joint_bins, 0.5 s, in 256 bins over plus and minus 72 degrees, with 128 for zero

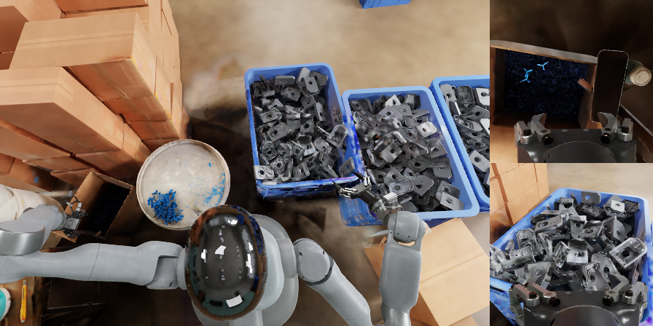R joints -132 50 112 122 53 -34 -52, 302 -454 216, 76 33 -57, 39 -92 0, 97. L joints 71 39 32 -90 -3 -25 14, 179 734 52, 3 19 -98, -97 23 2, 78. Camera 50 -33 1153, 34 -1 -94, -5 -100 -1

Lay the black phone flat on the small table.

128 128 128 128 128 128 128 255 123 127 148 116 147 151 108 205
